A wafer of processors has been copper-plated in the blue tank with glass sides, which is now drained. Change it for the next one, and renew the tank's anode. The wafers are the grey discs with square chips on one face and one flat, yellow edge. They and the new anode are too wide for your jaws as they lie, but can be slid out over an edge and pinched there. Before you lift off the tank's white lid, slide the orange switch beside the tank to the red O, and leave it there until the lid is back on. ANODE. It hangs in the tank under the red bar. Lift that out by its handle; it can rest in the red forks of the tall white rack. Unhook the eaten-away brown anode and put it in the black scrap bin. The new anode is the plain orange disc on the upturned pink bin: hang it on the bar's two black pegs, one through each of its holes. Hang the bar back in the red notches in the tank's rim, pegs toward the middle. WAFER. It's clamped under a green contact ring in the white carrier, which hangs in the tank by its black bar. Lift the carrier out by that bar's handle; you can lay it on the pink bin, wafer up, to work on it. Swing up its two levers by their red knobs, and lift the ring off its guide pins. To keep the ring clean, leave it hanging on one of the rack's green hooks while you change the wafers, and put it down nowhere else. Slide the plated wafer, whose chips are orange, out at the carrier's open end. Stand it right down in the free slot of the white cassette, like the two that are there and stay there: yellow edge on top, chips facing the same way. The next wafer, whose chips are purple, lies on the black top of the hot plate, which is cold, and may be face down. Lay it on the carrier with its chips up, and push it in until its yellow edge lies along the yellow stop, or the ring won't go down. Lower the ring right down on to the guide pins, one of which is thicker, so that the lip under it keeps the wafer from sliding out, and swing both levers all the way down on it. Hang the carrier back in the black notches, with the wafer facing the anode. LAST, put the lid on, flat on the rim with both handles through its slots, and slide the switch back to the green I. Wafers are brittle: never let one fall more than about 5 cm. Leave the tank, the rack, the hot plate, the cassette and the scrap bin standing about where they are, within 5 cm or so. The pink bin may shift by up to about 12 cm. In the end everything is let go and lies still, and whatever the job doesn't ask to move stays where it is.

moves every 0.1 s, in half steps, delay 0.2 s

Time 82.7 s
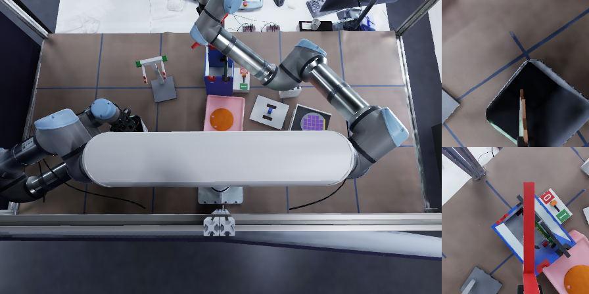C578 R476770446500600500575499433014 L370815346489599512447504415005

L486500493498494502495
L494500496
hold
hold
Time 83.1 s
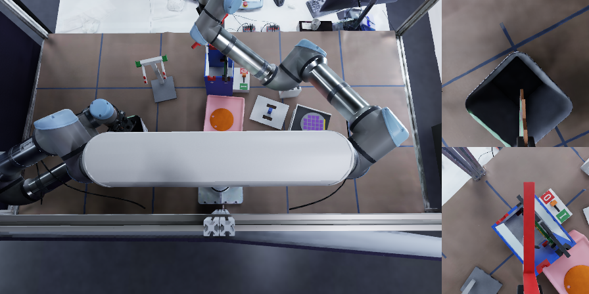C578 R476770446500600500575499433014 L365815343485599508455500411005

hold
hold
hold
L502512504
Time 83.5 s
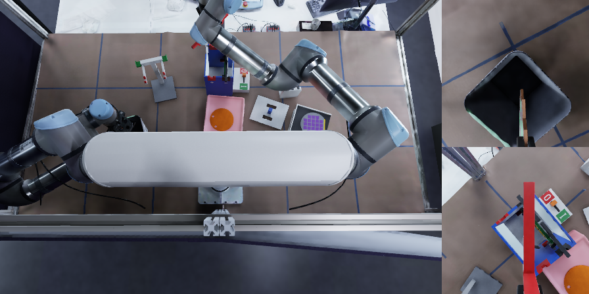C578 R476770446500600500575499433014 L365815342485599508455500411005

L502538506498500498495
L502574508498500494495
L498604506496500492495
L494616502496500490495
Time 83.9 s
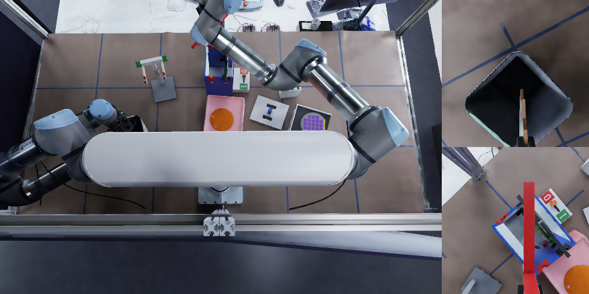C578 R476770446500600500575499433014 L365816343485599508455500411005

L492602498496500492495
L492574496496500494495
L492546496
L496526496
